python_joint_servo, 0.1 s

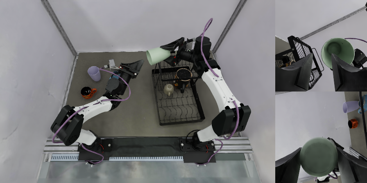R joints 10 86 84 -14 -42 84, 393 -93 374, 57 79 -22, -22 -11 -97, 62. L joints -38 82 44 56 -12 -66, 360 27 341, 86 -41 30, -40 -18 90, 36. Camera -154 20 962, 48 3 -88, 0 -100 -3
right.servo_j([0.182, 1.510, 1.466, -0.247, -0.735, 1.468])
right.gripper.move(0.062)
left.servo_j([-0.672, 1.436, 0.773, 0.985, -0.214, -1.146])
left.gripper.move(0.036)

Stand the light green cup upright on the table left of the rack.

right.servo_j([0.221, 1.498, 1.471, -0.268, -0.754, 1.473])
right.gripper.move(0.022)
left.servo_j([-0.686, 1.426, 0.775, 0.988, -0.197, -1.139])
